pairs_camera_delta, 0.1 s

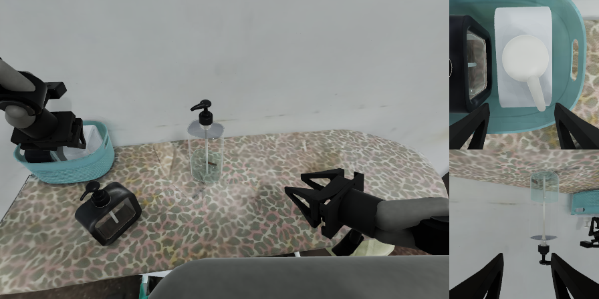R 138 67 413, -58 -23 78, -78 44 -45, 45. L -366 -10 520, -8 40 91, 99 -7 12, 61. Base. Camera 509, 0 -70 -72

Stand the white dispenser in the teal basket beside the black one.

R: position x=+0 y=+0 z=+0 rotation rx=+0.0 ry=+0.0 rz=+0.1 grip=+1 | L: position x=+0 y=-6 z=-11 rotation rx=+0.1 ry=+0.0 rz=+0.0 grip=+1 | base forward=+0 left=+0 turn_left=+0.0
